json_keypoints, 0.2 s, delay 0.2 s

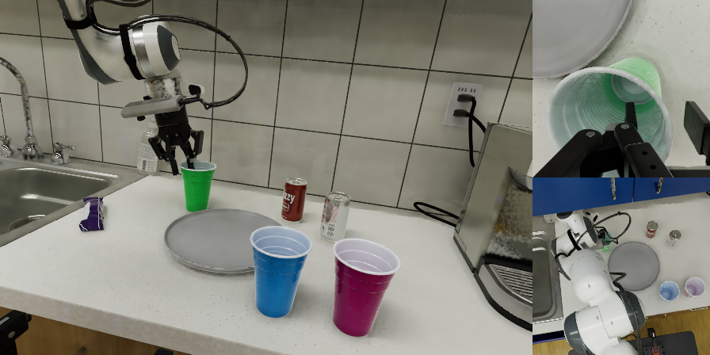R 670 76 102, 0 -25 -97, 0 97 -25, 41. Camera -28 -254 333, 94 16 -30, 19 -98 9
{"arm": {"points": [669.9, 105.5, 218.6, 669.8, 46.3, 109.8, 669.5, 105.7, 94.7]}}

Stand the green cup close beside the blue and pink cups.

{"arm": {"points": [672.0, 106.2, 217.6, 671.7, 47.0, 108.8, 671.4, 107.2, 93.7]}}
